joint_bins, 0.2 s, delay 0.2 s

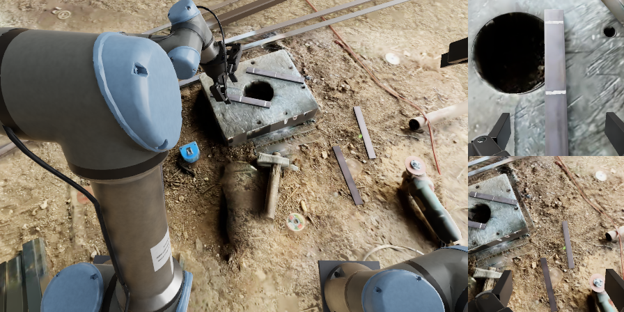R joints -73 -53 -112 -77 81 14, 370 -368 507, 50 -1 -87, 0 -100 1, 88. L joints -93 -123 -96 -55 65 99, 604 24 103, -9 -41 -91, -98 21 0, 88. Camera 56 11 831, 40 0 -92, 2 -100 1

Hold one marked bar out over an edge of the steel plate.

128 128 128 128 128 128 255 128 127 127 130 128 128 139
